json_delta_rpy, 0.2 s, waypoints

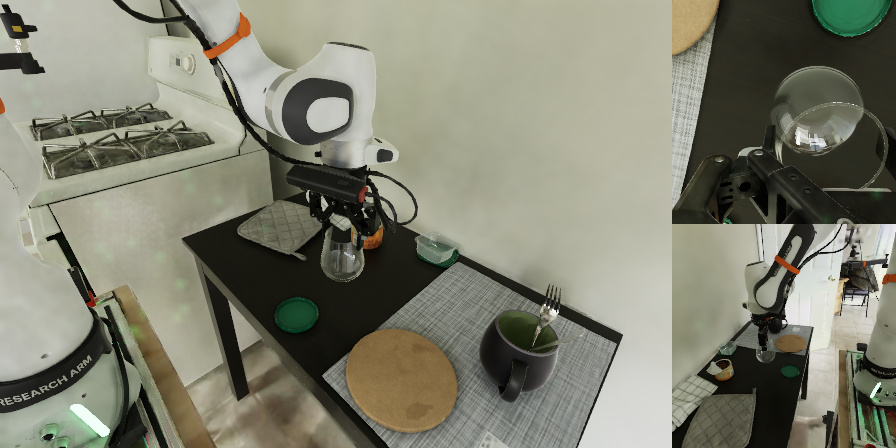R 463 -33 136, 0 0 -100, -31 95 0, 75. Camera 94 -430 518, 56 63 -53, 75 -66 1

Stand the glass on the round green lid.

{"arm": {"position": {"x": -0.4, "y": -1.8, "z": 0.0}, "rotation": {"roll": -0.1, "pitch": -0.1, "yaw": -0.1}, "grip": 0.40}}
